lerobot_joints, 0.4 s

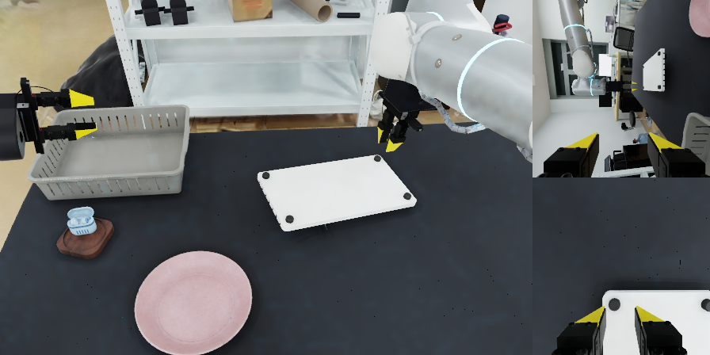R joints 29 -71 -36 48 -2 14 83, 835 -220 76, -5 13 -99, -94 -35 0, 27. L joints 14 -22 5 103 -49 33 -142, 702 346 258, 33 -93 -17, -6 17 -98, 46. Camera 81 34 704, 72 1 -70, 0 -100 -1
{"right_j1.pos": 28.5, "right_j2.pos": -71.4, "right_j3.pos": -35.6, "right_j4.pos": 47.8, "right_j5.pos": -1.8, "right_j6.pos": 13.6, "right_j7.pos": 83.2, "right_grip.pos": 32, "left_j1.pos": 14.1, "left_j2.pos": -21.7, "left_j3.pos": 5.3, "left_j4.pos": 102.7, "left_j5.pos": -48.6, "left_j6.pos": 33.2, "left_j7.pos": -142.5, "left_grip.pos": 54}

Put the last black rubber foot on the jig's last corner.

{"right_j1.pos": 31.7, "right_j2.pos": -64.3, "right_j3.pos": -36.6, "right_j4.pos": 50.1, "right_j5.pos": -3.2, "right_j6.pos": 8.6, "right_j7.pos": 82.0, "right_grip.pos": 31, "left_j1.pos": 14.1, "left_j2.pos": -21.7, "left_j3.pos": 5.3, "left_j4.pos": 102.7, "left_j5.pos": -48.6, "left_j6.pos": 33.2, "left_j7.pos": -142.5, "left_grip.pos": 54}
